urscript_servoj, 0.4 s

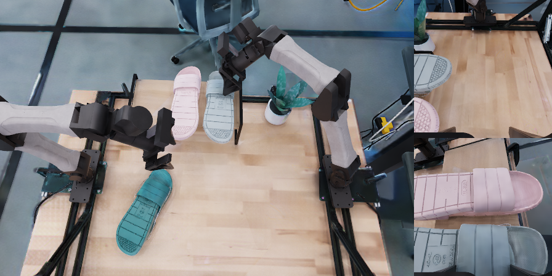R joints -46 129 130 -63 -35 -26, 288 -45 208, -15 68 -72, 97 -6 -25, 73. L joints 1 71 73 -42 0 -1, -8 125 278, -2 -77 -64, -100 1 1, 74. Camera -314 23 1041, 43 0 -90, 2 -100 1
servoj([-0.8083, 2.2436, 2.2675, -1.1052, -0.6169, -0.4587]) # right
rq_move(3) # right
servoj([0.0190, 1.2401, 1.2674, -0.7263, 0.0044, -0.0155]) # left
rq_move(0) # left

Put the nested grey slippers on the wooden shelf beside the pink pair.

servoj([-0.8080, 2.2487, 2.2762, -1.1006, -0.6096, -0.4662]) # right
rq_move(0) # right
rq_move(1) # left
